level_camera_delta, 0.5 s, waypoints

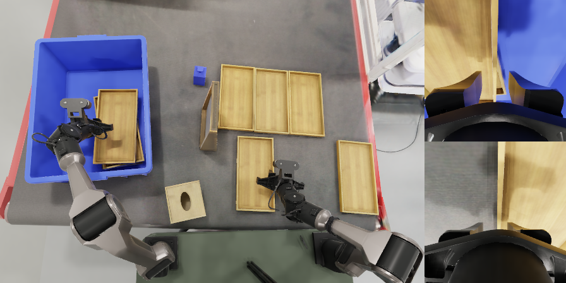R 312 921 125, 4 87 49, -100 3 5, 34. L -338 864 282, -2 87 49, -100 0 -5, 33. Camera 952, 8 96 25, 100 -8 0

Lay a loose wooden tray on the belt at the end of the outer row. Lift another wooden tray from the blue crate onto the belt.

R499516499499500501496 L502532498499500499497
